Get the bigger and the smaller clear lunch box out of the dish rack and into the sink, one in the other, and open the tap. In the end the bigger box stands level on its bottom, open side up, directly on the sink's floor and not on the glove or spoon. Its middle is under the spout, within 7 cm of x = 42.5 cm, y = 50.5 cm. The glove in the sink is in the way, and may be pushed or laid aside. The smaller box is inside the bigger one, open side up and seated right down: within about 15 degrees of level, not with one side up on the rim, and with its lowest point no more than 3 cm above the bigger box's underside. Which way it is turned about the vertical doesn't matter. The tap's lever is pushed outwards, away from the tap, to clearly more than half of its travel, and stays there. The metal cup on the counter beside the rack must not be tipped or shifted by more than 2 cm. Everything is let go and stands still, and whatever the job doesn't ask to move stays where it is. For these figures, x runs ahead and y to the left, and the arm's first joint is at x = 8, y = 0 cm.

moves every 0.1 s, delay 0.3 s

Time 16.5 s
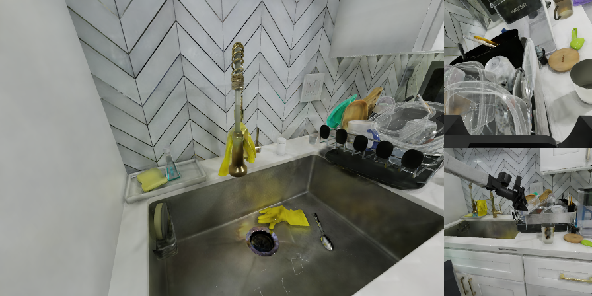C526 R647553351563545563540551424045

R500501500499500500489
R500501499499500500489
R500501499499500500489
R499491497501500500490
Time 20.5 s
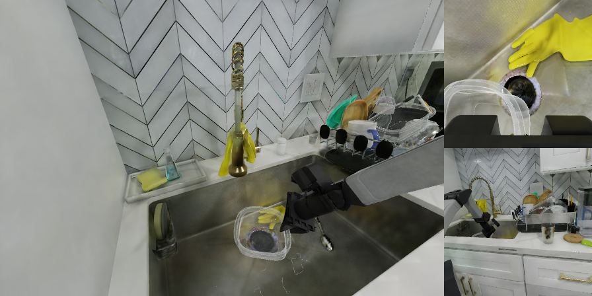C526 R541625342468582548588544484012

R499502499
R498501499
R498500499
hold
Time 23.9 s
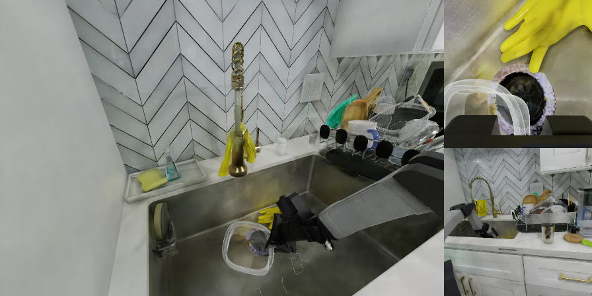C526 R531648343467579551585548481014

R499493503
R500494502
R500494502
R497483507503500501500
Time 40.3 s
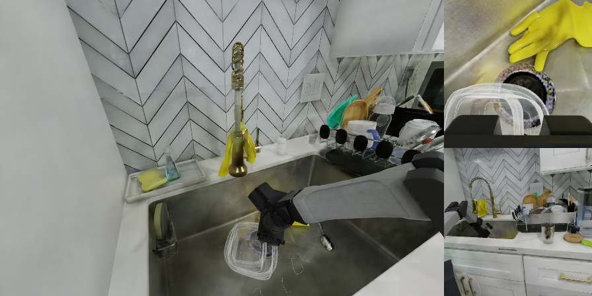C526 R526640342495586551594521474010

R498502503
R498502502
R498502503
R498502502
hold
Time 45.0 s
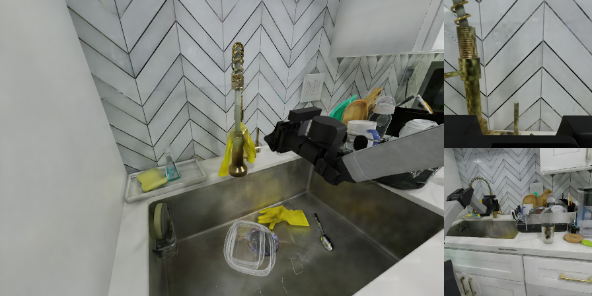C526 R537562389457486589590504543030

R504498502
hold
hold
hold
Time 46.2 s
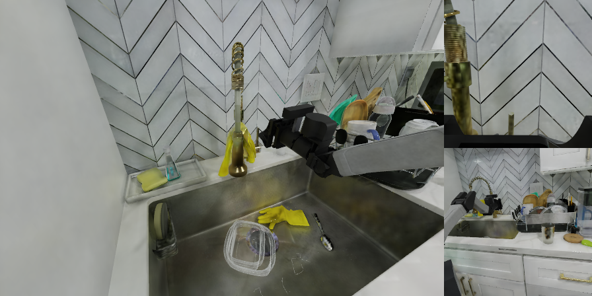C526 R535561398458485589590501543050

R520501514501504501500
R525502511500504500500
R526502511500504500500
R527503511500506500500
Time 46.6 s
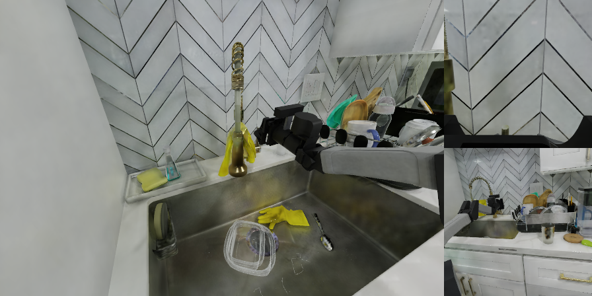C526 R534562406458484589590501543049

R529503512500507501500
R527502510500507501500
R524500509499507501500
R522500508499506501500
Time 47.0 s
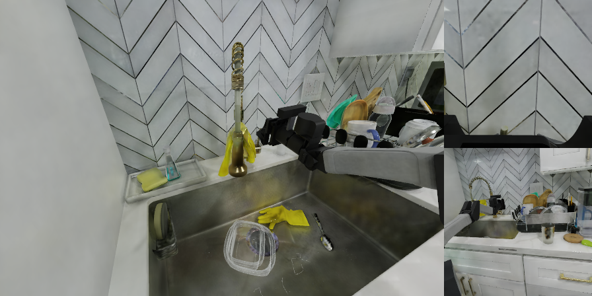C526 R536563407457484589590501544049

R521501508499506501500
R523499498499506501500
R524498489499506501500
R524496473492505498500
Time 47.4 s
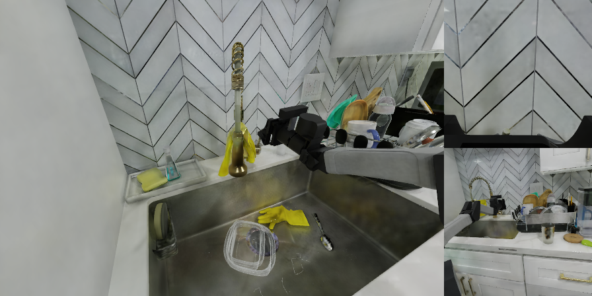C526 R537563408457484589590501543050

R519482460488503496500
R517474457488502495500
R510464458491500496500
R502463466495499498500
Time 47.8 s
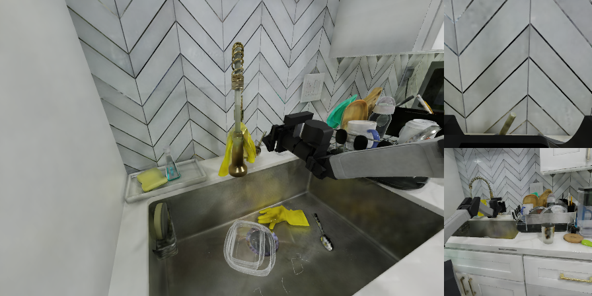C526 R542570402460490591591502541050

R499470473497499498500
R496480481
R495488486
R495490489
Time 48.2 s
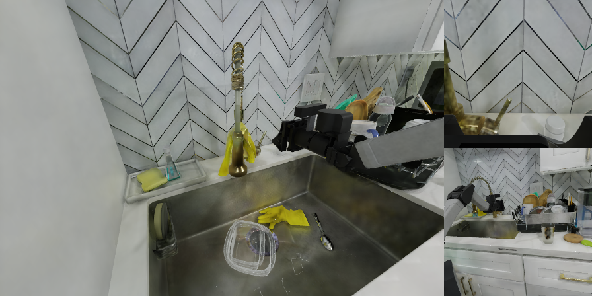C526 R548565392461503592592502539050

R494487489
R494486489
R494486490
R493484492
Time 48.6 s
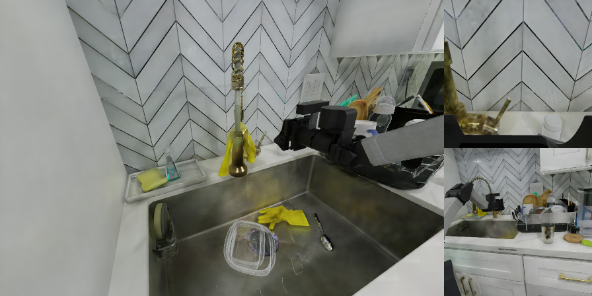C526 R548565390461505592592502539050

R493485494
R496491496
R499499498
R501505500
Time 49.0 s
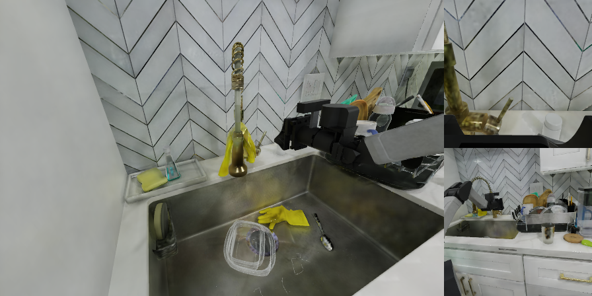C526 R548562389461505592592502539050

R501506500
R501504501
R501504501
R501504501
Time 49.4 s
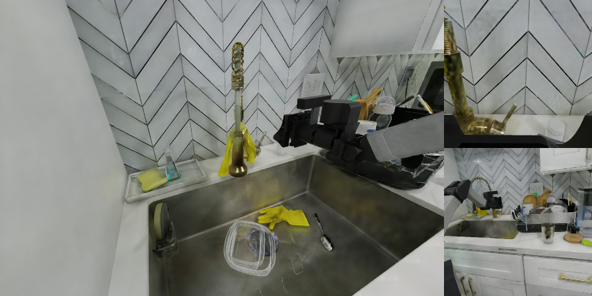C526 R547560388460504592592501540050

R501504501
R501504501
R501504501
R500504501
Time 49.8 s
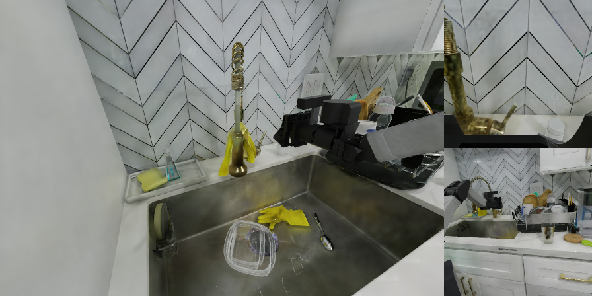C526 R547560388460504592592501540050

R500503500
R500503500
R500503500
R500503500
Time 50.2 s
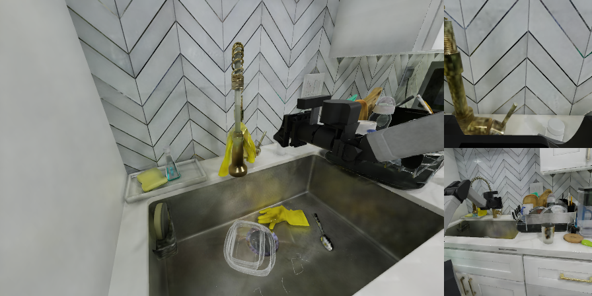C526 R547560388460504592592501540050

R500503500
R500503500
R500503500
R500503500
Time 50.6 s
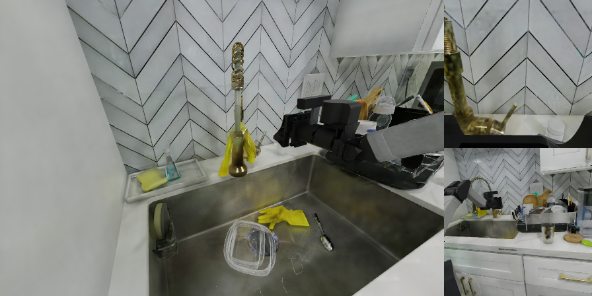C526 R547560388460504592592501540050

R500503500
R500503500
done
